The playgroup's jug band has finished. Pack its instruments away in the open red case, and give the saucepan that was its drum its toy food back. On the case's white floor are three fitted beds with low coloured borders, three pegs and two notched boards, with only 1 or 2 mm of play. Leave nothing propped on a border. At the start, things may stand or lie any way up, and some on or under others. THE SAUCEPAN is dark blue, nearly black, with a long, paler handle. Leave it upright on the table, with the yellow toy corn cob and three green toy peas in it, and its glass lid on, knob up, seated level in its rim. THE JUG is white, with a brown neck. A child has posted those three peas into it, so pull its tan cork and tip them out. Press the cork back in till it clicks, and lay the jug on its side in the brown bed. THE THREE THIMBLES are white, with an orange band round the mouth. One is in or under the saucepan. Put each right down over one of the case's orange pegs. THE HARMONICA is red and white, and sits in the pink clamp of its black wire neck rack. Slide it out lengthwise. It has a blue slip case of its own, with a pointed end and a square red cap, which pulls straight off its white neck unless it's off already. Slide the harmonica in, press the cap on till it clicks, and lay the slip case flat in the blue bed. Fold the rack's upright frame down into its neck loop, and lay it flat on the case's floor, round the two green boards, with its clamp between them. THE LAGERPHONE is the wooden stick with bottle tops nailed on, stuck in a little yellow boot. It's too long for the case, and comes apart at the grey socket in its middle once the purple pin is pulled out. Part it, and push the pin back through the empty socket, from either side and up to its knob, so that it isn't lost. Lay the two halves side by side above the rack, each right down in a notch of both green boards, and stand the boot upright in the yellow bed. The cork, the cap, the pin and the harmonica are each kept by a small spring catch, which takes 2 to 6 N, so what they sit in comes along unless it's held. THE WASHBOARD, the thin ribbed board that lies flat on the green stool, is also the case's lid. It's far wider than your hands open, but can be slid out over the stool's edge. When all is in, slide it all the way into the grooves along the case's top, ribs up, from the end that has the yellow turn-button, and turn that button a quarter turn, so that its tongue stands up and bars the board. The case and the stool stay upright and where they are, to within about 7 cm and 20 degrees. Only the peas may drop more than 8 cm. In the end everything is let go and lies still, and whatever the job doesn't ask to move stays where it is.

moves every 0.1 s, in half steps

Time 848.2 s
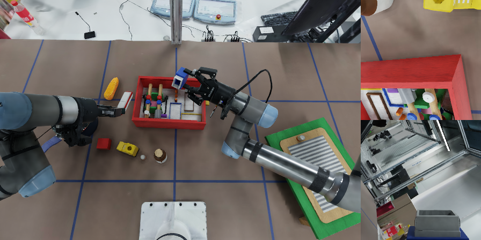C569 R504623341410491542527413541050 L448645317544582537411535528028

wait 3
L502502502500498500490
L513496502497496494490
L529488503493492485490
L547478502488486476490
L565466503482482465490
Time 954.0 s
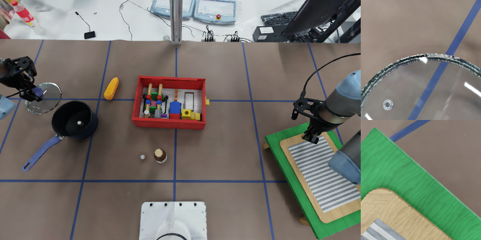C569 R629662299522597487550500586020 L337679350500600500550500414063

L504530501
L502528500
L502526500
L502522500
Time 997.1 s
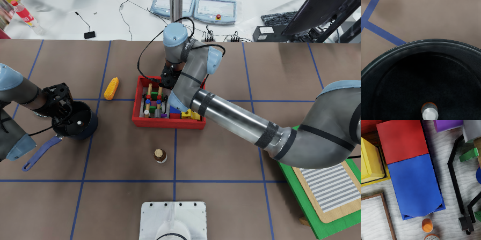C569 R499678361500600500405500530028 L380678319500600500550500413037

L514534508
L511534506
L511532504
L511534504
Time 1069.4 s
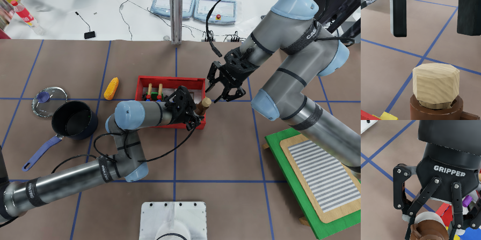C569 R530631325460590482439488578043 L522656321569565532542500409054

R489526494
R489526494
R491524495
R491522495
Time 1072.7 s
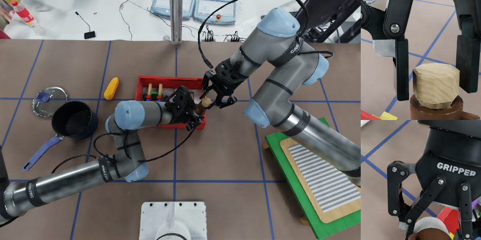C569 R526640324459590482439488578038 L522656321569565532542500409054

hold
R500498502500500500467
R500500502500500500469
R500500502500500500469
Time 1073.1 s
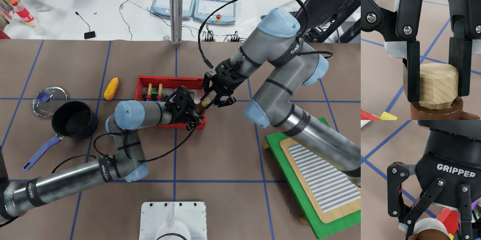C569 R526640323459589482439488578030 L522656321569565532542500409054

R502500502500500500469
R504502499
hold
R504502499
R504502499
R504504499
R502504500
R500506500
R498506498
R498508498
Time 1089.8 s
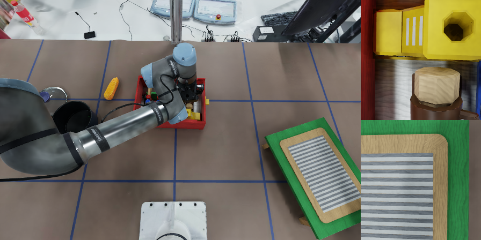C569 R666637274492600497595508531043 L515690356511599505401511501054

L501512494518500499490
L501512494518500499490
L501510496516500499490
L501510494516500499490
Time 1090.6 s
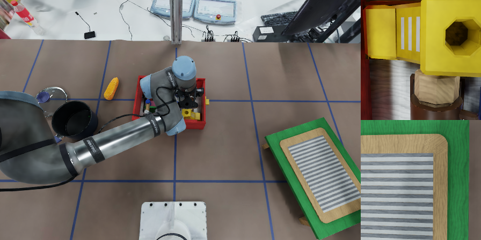C569 R666637274492600497595508531043 L515691356512598518401512502054

L499508494
L499506494
L499506494
L499506494
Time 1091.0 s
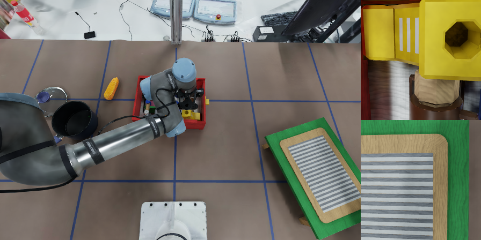C569 R666637274492600497595508531043 L515692356512597520401512503054

L501504496
L501504496
hold
hold
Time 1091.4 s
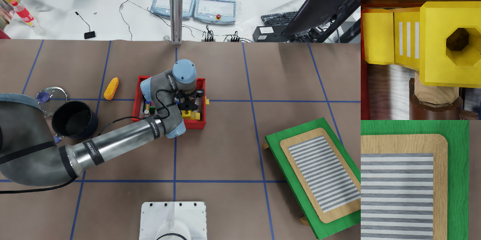C569 R666637274492600497595508531043 L515692355512597520401512503054

hold
hold
L498500502500500500514
L498498502500500500508
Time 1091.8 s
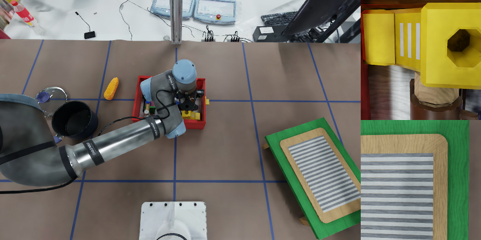C569 R666637274492600497595508531043 L515692355512597520401512503054

L498498502500500500508
L498498502500500500508
L498486502500500500508
L498474502
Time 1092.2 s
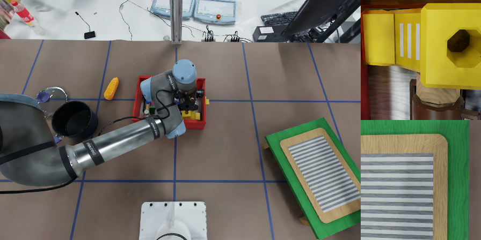C569 R666637274492600497595508531043 L515692355512597520401512503062

L498462502
L498454502
L498452502
L498450502
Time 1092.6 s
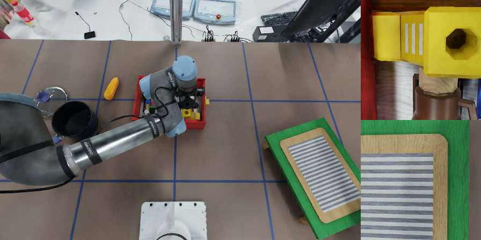C569 R666637274492600497595508531043 L515688355512597520401512503062

L498450502
L498448502
L498448502
L498448502
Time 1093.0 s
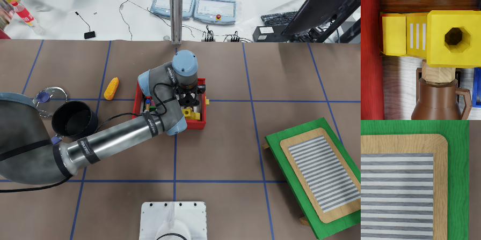C569 R666637274492600497595508531043 L515682355512597520401512503062

L498460502
L498472502
L498484502
L498490502
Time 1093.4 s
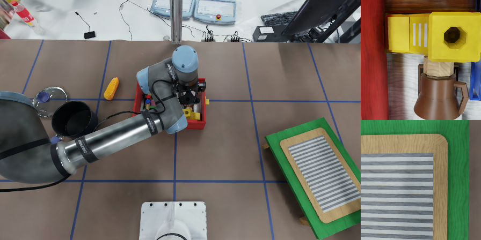C569 R666637274492600497595508531043 L515678355512597520401512503062

L500496502
L500498502
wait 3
L498502500498496498500
L486502502498490498500
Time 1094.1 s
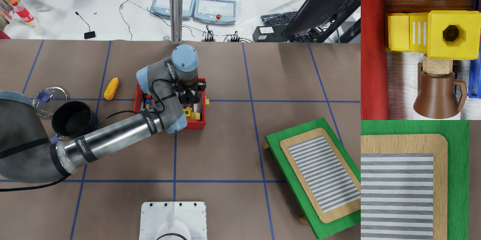C569 R666637274492600497595508531043 L515677355512597520401512502062

L470500505495478497500
L451498511493464495500
L429496513491450494500
L409494516489436494500
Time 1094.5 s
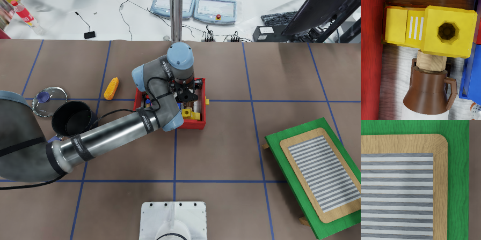C569 R666637274492600497595508531043 L510677356511598519402513489062

L393492517486422492500
L379490517486412490500
L369488517486404490500
L362484514486398490500
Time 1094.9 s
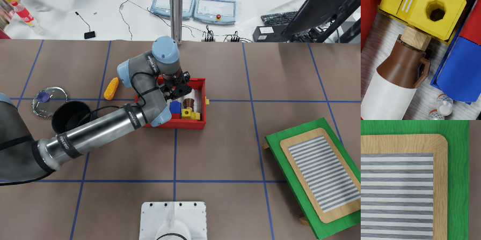C569 R666637274492600497595508531043 L496676359508598517412515455062

L358482511486396490500
L357480509486394490500
L361478505486396490500
L366476501486400492500
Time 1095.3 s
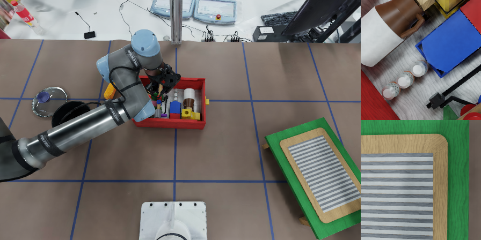C569 R666637274492600497595508531043 L481674360506599515435515425062

L376476498488406492500
L387478496489414494500
L404480495491424495500
L422482494493438495500
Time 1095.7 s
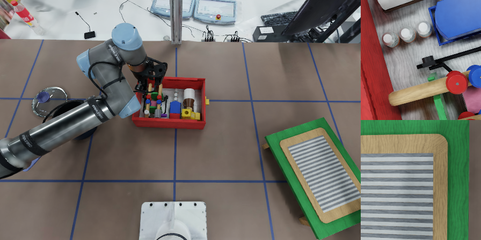C569 R666637274492600497595508531043 L465671360504599511472512405062

L442486496495454497500
L463492496498472498500
L479494498498484498500
L489498498498492500500
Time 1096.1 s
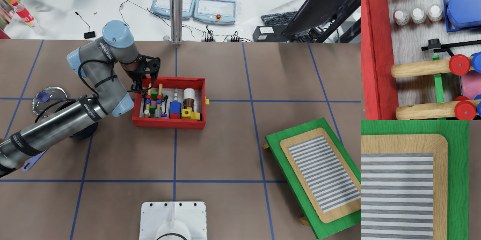C569 R666637274492600497595508531043 L460670359503599510486511402062

L494498499
hold
hold
hold
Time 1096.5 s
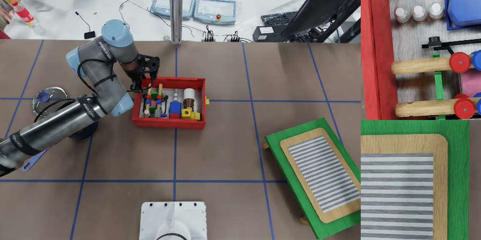C569 R666637274492600497595508531043 L459670359503599510488510401062

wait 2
L498502498500498500500
L491502497500492498500
L479504498500482498500
L463506496498470498500
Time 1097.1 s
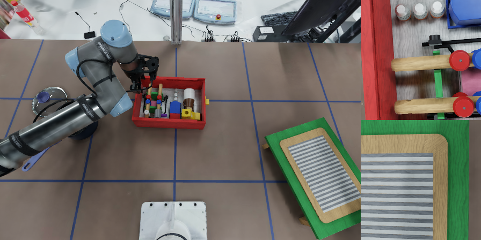C569 R666637274492600497595508531043 L458670359503599510491510401062

L446506495497456496500
L432508494495444497500
L417508492493432497500
L406508488493422495500
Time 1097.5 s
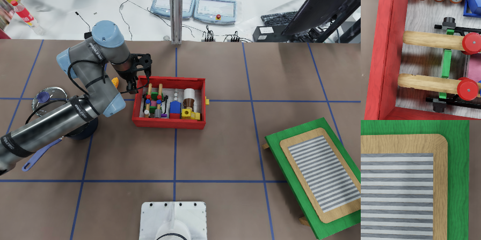C569 R666637274492600497595508531043 L451671358502600508513508401062

L398508486493414495500
L391508483493408495500
L387506482493404497500
L386504478491402497500
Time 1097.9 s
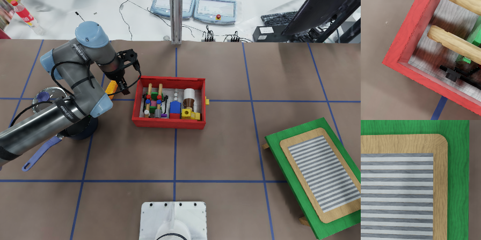C569 R666637274492600497595508531043 L438672356501600506548505413062

L386504476491402497500
L388502475491402497500
L392502475494406499500
L400500473494410499500
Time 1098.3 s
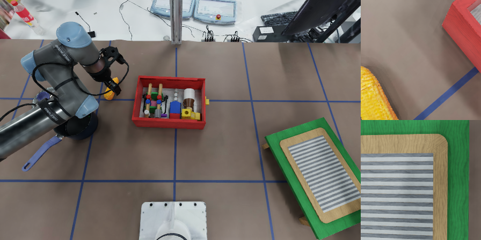C569 R666637274492600497595508531043 L426672354500600503576502435062

L408500474494416499500
L419498476496424499500
L431498478496436499500
L444498482498448500500
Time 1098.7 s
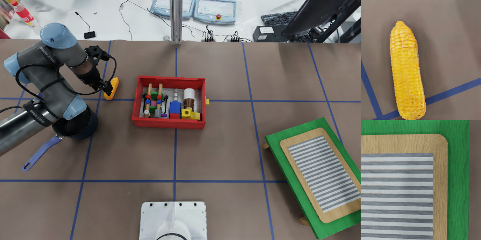C569 R666637274492600497595508531043 L415672351500600501593500464062

L459498487498462500500
L474498492498476500500
L485500495498486500500
L493500497500494500500
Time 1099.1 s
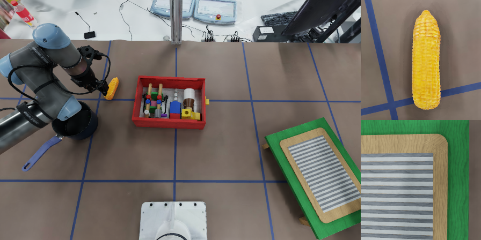C569 R666637274492600497595508531043 L410671349500600500598500479062

hold
hold
hold
hold
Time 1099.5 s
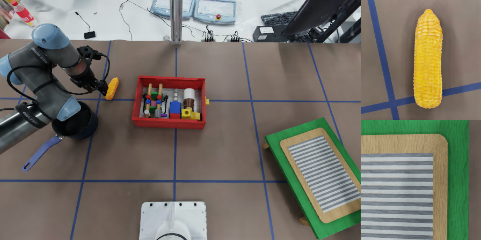C569 R666637274492600497595508531043 L410671349500600500598500480062

hold
L502508510
L505516517
L507524525
L508528533
L507526529
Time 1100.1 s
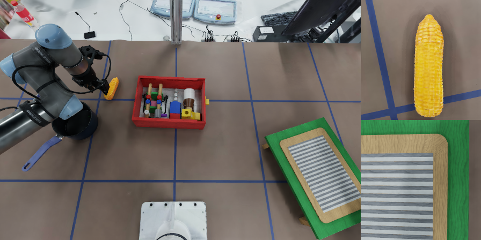C569 R666637274492600497595508531043 L411674352500600500598500480062

L508528531
L508528531
L508530535
L509532537502500500500
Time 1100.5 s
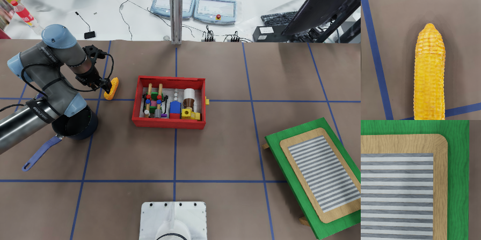C569 R666637274492600497595508531043 L411677356500600500598500480062

L508528531
L508528531
L510528531
L510530533
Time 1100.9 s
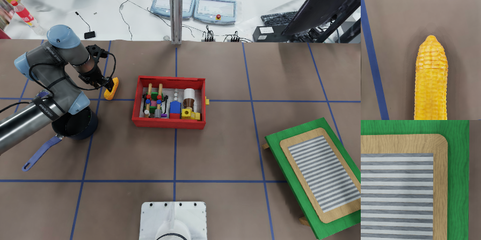C569 R666637274492600497595508531043 L412680360500600501598500480062

L510532535
L509528529
L509530527
L508530525
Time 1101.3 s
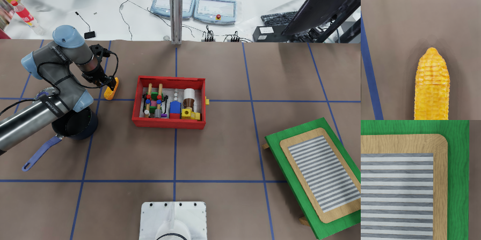C569 R666637274492600497595508531043 L413684364500600501598500480062

L508530523
L508530521
L507528519
L506528513
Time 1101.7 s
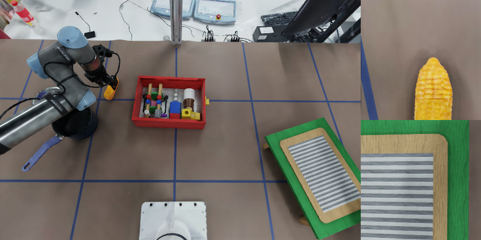C569 R666637274492600497595508531043 L413687366500600501598500480062

L506526509
L505526505
L505524503
L504524501
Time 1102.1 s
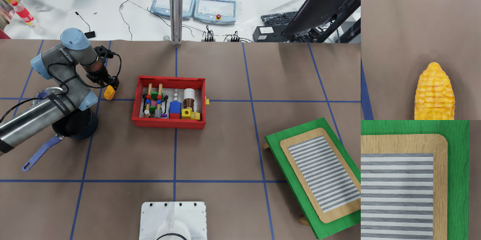C569 R666637274492600497595508531043 L413690367500600501598500480062

L504522501
L504518499
L504516499
L504516499
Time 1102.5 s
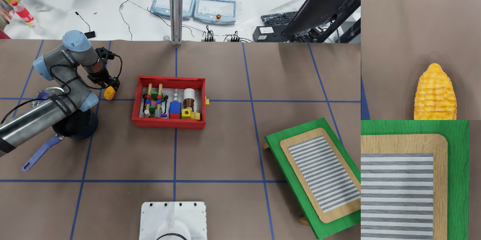C569 R666637274492600497595508531043 L413692367500600501598500480062

L504514499
L504514499
L504512499
L504512499
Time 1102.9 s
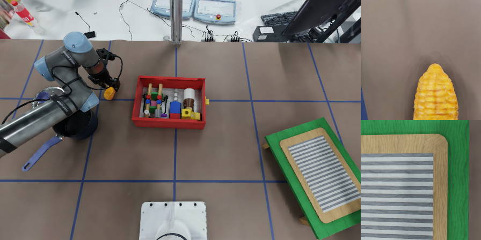C569 R666637274492600497595508531043 L414693368500600501598500480062

L504512499
L504510499
L504510499
L504510497
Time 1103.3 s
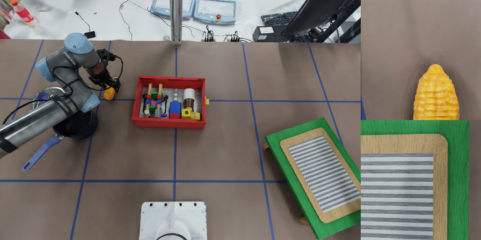C569 R666637274492600497595508531043 L414694368500600501598500480062

L504510497
L504510497
L502510500
L502510500
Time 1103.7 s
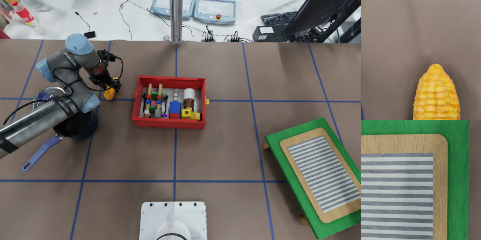C569 R666637274492600497595508531043 L414695368500600501598500480062

L504510499
L504508499
L504506499
L504504497
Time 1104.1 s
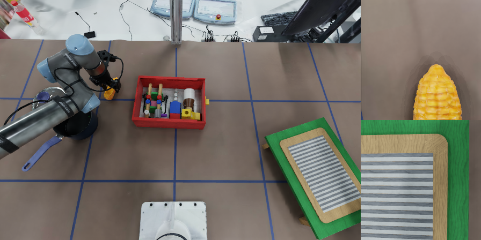C569 R666637274492600497595508531043 L414696368500600501598500480062

L504504497
L504502497
hold
hold
hold
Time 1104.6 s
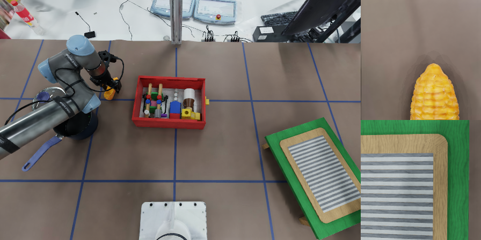C569 R666637274492600497595508531043 L414697367500600501598500480062

L498500500500498500460
L498500500500498500460
L498500500500498500460
hold
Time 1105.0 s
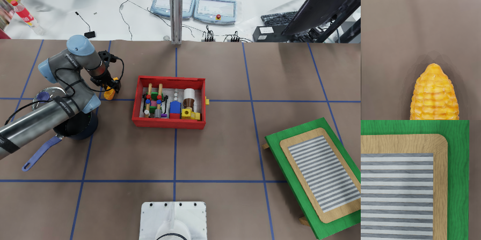C569 R666637274492600497595508531043 L414697367500600501598500480047

L498500500500500500460
L498500500500500500461
L498498500500500500465
L498498500500500500465
